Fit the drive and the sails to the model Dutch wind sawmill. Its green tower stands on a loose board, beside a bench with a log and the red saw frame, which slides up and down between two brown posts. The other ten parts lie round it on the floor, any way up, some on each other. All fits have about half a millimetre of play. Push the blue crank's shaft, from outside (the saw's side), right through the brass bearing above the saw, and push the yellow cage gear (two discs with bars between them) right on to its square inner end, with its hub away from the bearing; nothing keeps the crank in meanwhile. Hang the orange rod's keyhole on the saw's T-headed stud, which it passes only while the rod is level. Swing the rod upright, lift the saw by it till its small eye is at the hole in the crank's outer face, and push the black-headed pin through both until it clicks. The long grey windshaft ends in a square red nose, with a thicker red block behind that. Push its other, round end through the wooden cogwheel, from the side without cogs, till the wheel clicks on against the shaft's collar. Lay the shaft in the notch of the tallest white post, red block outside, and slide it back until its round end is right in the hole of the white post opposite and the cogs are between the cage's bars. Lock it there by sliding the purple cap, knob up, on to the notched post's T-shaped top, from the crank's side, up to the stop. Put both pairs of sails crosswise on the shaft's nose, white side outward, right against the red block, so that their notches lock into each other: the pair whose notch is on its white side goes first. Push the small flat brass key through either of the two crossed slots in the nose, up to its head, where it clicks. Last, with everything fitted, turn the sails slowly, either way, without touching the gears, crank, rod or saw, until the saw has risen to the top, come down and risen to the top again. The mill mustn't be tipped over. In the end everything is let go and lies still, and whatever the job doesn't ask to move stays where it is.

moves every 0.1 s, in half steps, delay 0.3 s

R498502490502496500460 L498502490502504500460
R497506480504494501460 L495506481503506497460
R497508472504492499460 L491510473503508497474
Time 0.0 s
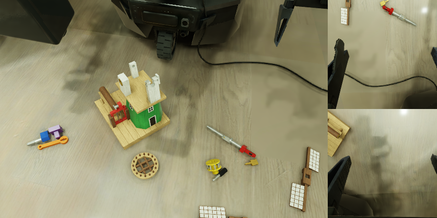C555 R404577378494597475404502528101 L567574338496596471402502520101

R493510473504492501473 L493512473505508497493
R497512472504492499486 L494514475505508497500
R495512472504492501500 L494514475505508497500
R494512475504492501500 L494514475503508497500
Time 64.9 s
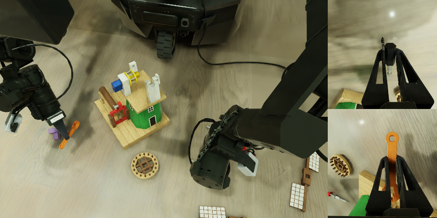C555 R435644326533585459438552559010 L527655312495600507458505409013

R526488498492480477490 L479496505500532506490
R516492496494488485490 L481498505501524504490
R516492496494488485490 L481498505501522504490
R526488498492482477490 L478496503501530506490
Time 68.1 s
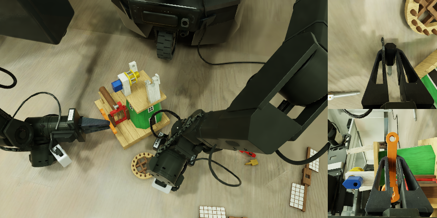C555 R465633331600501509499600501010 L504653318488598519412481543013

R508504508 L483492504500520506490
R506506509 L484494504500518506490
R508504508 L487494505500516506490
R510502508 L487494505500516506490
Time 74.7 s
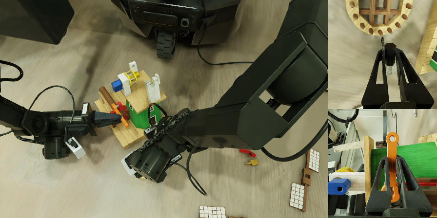C555 R471635337600501508499600500010 L497651320486597522443474578013

R500502500
hold
hold
hold
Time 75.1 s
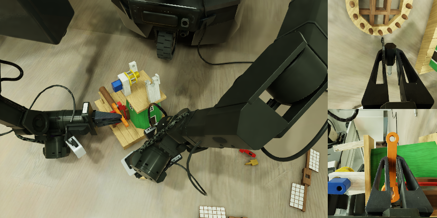C555 R471635337600501508499600500010 L497651320486597522443474578013

hold
R502502501
R504502501
R505502503
R505502505
R505502505
R505502505
R505502505
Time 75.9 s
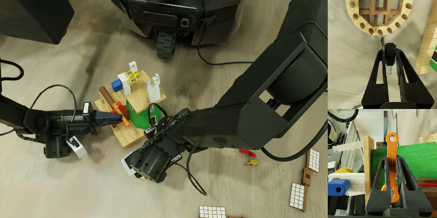C555 R472635338600501507499600500010 L497651320486597522443474578013

R505502505
R505502505
R505502505
R505502505
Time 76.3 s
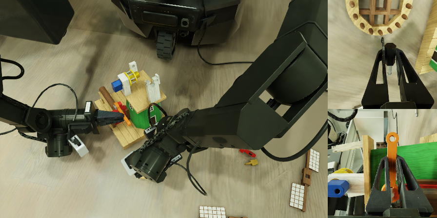C555 R473635338600501507499600500010 L497651320486597522443474578013

R505502505
R505502505
R505502505
R505502505
R500500500
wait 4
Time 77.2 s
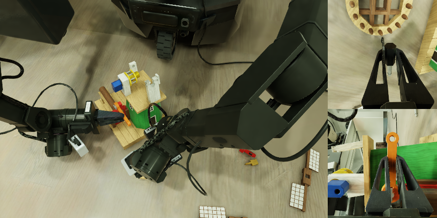C555 R473635338600501507499600500010 L497651320486597522443474578013

R502500501
R503500503
R503500503
hold
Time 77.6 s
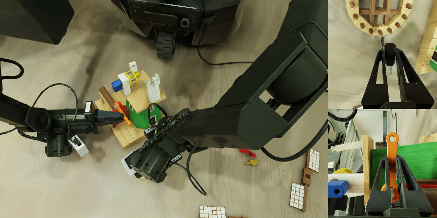C555 R473635338600502508498600500010 L497651320486597522443474578013

R502502501504502501490
R502502501507502504490
R503504503510500508490
R503506503513500511490
R503504503508500506490
R503502503503500503490
R503504503505498505490
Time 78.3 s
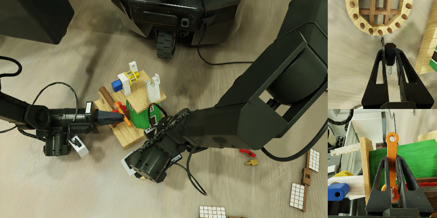C555 R473637338600506507493599508010 L497651320486597522443474578013

R503502503505498503490
hold
R503502503
R503502503
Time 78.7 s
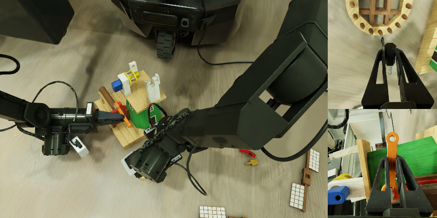C555 R473637338599508507491599511010 L497651320486597522443474578013

R503500503
R503500503
R503500503
hold
R502500501500500500514
R502500501500500500510
R502500501500500500506
R497498497
R496498493
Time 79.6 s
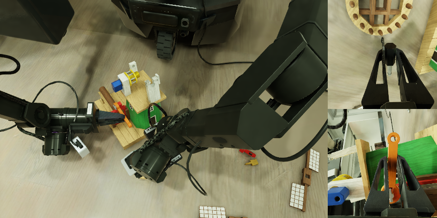C555 R474637339599508508491599511020 L497651320486597522443474578013

R497498495
R497500497
R497500497
R497500497
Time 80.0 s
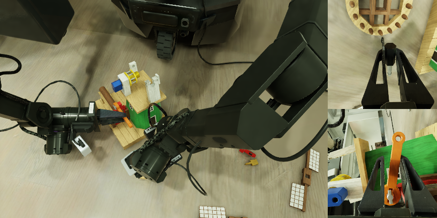C555 R474637339599508508491599511020 L497651320486597522443474578013

hold
R495498495
R490498494
R481500490
R473502484
R475502484
R476496487 L496500499
R474492494 L491500498
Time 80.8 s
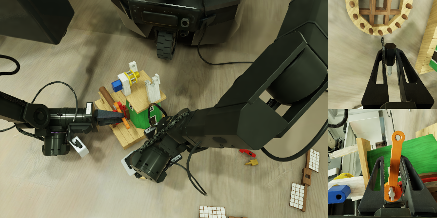C555 R470637337599508508491599512020 L497651320486597522443474578013

R470490495500498500500 L487498499500500502490
R476494496 L492500500
R482490501 L490500501
R484482508500496500500 L484500500501500504490
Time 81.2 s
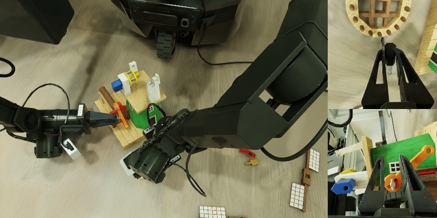C555 R466635336599508509491599511020 L495650320485596522444473578013

R480478511 L477500500
R480478511500496500500 L479500499501500504490
R481478513500496500500 L479500499
R486486510 L485500500
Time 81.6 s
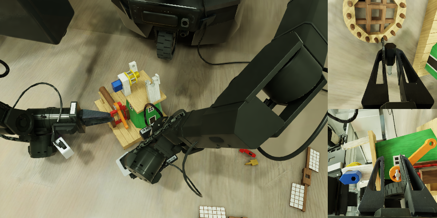C555 R463632337599508510491599510020 L493650319484596522444473578013

R487488514502496500500 L482500501502500501490
R486484518 L476500502
R485480520 L471500501501500504490
R484478518500496500500 L471500501
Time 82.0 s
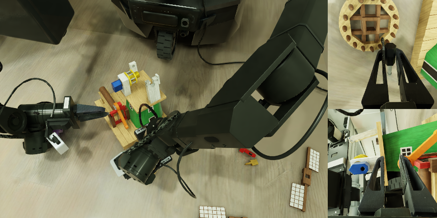C555 R461629339599507513492599509020 L490650319483596523445471578013

R484480518 L474500502502500501490
R486484518 L474500502502500501490
R486486518 L474500504
R488490517 L473500507
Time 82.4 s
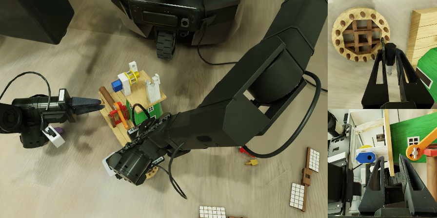C555 R458625342599507515492599509020 L484650320481595525446469578013

R488492517 L469500510
R490492519502502501500 L469500510
R490490519 L469502510
R488492517500504502500 L469502510
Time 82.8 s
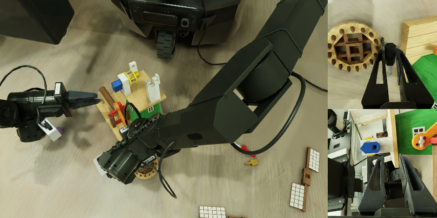C555 R456623345599507515492599509020 L479650321480595525446468578013

R491494513 L479500507498500499490
R493498512 L480500509
R495498512500502500500 L476502510499498496490
R493498512 L472502513
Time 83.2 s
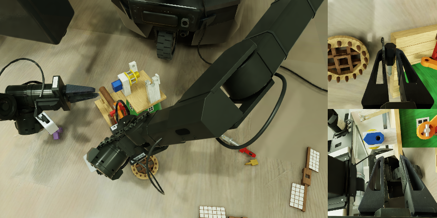C555 R454621348599508513491599511020 L474650323481595525446469578013

R493498512500504500500 L473502515
R492500510 L476502512498500499490
R492500510500504502500 L480502509
R494500510 L480500509500500498490
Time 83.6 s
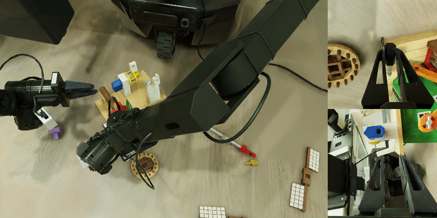C555 R453620350599507512491599511020 L469650325482595524445470578013

R496498509 L484500508
R496500507 L483500506
R495500505 L487502505500498498490
R495500505 L487502507
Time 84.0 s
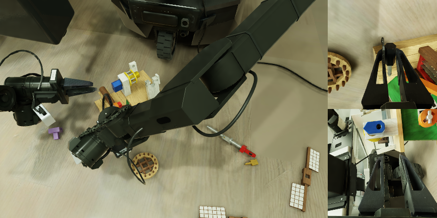C555 R453620352599508510491599511020 L465650326483596523445472579013

R498500507 L489502507
R497500505500502502500 L489500507500500498490
R497500505 L491500504
R495500505 L491500504
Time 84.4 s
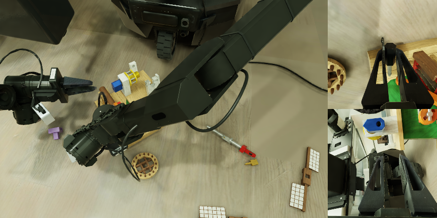C555 R452620353599508510491599511020 L463651328484596523445472578013

R497500503 L493500504
R497500503 L495502503500498498490
R497500505 L495500505
R497500503 L495500505
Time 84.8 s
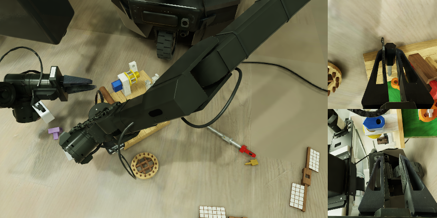C555 R452620354599509509490599511020 L461650328485596523444473579013

L497500505
L500502506
L500502508498500499490
L503500505
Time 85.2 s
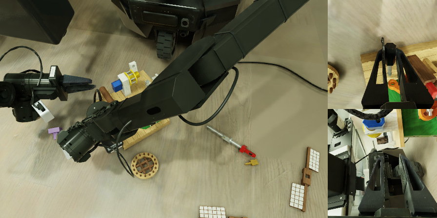C555 R452620354599509509490599511020 L460650329485596522444473578013

L506498507
L507498502
L504498499
L504500501
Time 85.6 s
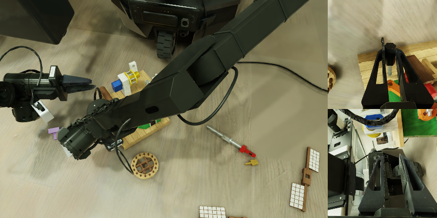C555 R451620354599509509490599511020 L461651331485597522444474579013

hold
hold
hold
hold
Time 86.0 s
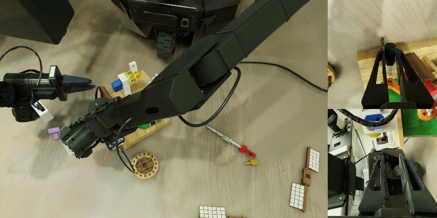C555 R451620354599509509490599511020 L461651331485597522444474578013

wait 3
L502502501
L505502503501500498490
L505500505
L504500507502502500490
L504500507
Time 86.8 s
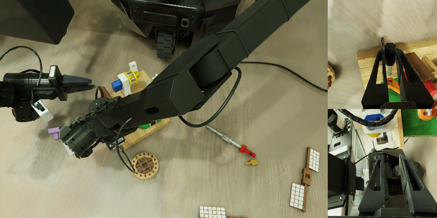C555 R451620354599509509490599511020 L462650331486597522444474578013

L506500507
L506500507500502500490
L506500507
L504500507
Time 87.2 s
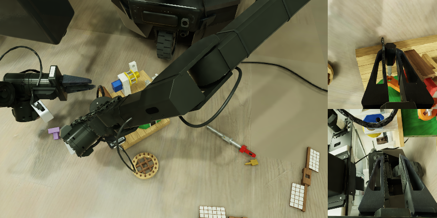C555 R451620354599509509490599511020 L462650332486596522444474579013

L506500507
L505500503
L505500503
L505500503
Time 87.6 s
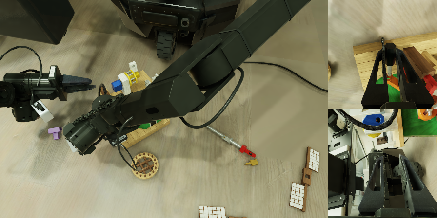C555 R451620354599509509490599511020 L463650333486596522444474579013

L508500506
L508502506
L507502504
L509502504
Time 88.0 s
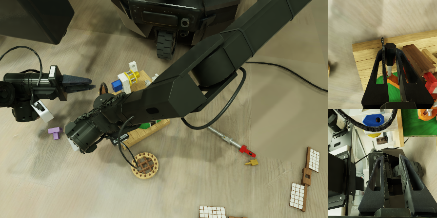C555 R451620354599509509490599511020 L464650334486597522444474579013

L510502506
L512504507
L513504509
L511506510
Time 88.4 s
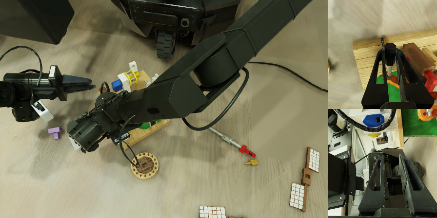C555 R451620354599509509490599511020 L464650334485597521444474579013

L511506510503504497490
L509506510503504497490
L509506510
L509508510
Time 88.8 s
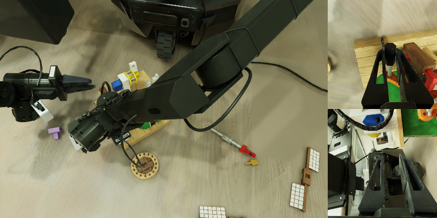C555 R451620354599509509490599511020 L465649334484597521443474578013

L509506510
L509506510
L509506510
L500500500500500500490
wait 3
L498500499
L495500497
L493500496
L495500495
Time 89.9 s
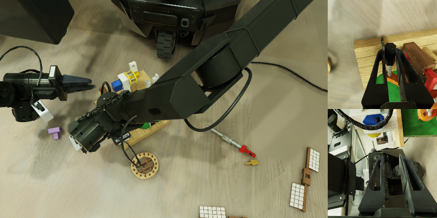C555 R451620354599509509490599511019 L465649334484596522444473578013

L492498494
L490498492
L489498488
L487496489
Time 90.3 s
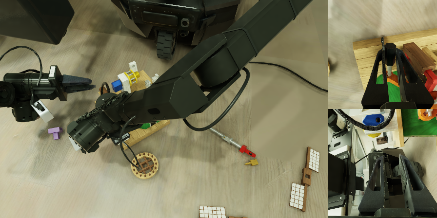C555 R451620354599509509490599511019 L464650334485596522444473579013

L487492491
L492492492499496504490
L491490490497496505490
L489492490497496505490
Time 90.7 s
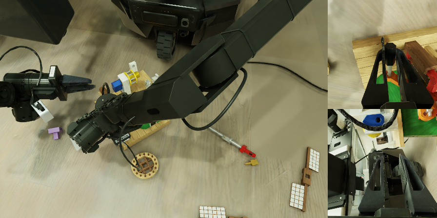C555 R451620354599509509490599511019 L465651334487597523445474579013

L486492487497496505490
L486492487497496505490
L486492487497496505490
L486492487497496505490
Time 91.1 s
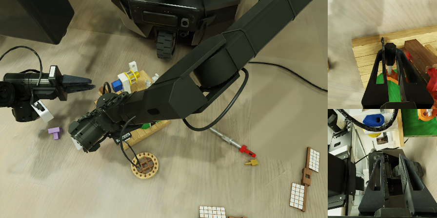C555 R451620354599509509490599511019 L466651335487597523445474579013

L489492488
L492494492
L494494493
L497496497
